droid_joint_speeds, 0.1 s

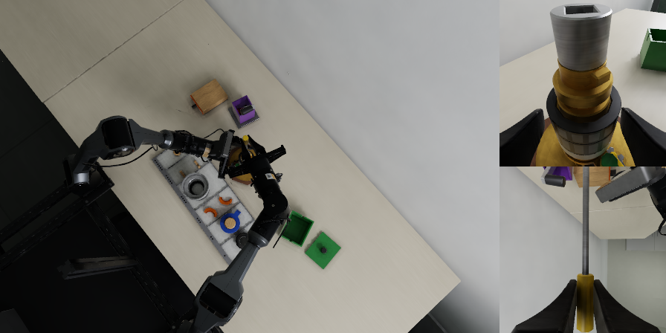R joints 19 117 -105 69 57 94, 448 25 312, 22 91 -35, -97 23 -1, 15. L joints -22 127 -60 39 -43 -19, 449 30 73, 61 -70 -37, -75 -66 0, 75. Camera 278 -204 1387, 12 16 -98, 79 -61 0

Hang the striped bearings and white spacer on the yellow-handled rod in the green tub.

[0.00, 0.00, 0.00, 0.00, 0.00, 0.00, 1.00, 0.00, 0.00, -0.01, 0.00, 0.01, -0.01, 0.24]
